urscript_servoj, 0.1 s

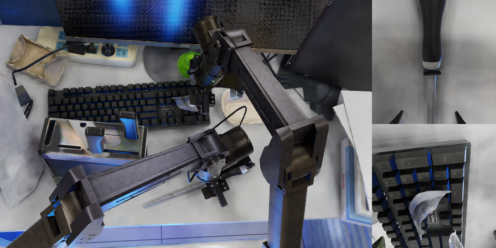R joints 18 122 112 -69 -8 112, 432 -139 113, 10 18 -98, -99 7 -9, 54. L joints -65 141 128 -66 -1 8, 222 -166 55, 6 -17 -98, -95 -31 0, 43. Camera -5 4 870, 41 -14 -90, -7 -99 12
servoj([0.3096, 2.1335, 1.9623, -1.2022, -0.1413, 1.9490]) # right
rq_move(99) # right
servoj([-1.1297, 2.4527, 2.2365, -1.1576, -0.0190, 0.1322]) # left
rq_move(131) # left

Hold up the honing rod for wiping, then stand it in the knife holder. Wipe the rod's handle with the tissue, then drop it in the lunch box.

servoj([0.3091, 2.1379, 1.9558, -1.1890, -0.1405, 1.9483]) # right
rq_move(103) # right
servoj([-1.1307, 2.4637, 2.2423, -1.1544, -0.0197, 0.1312]) # left
rq_move(148) # left
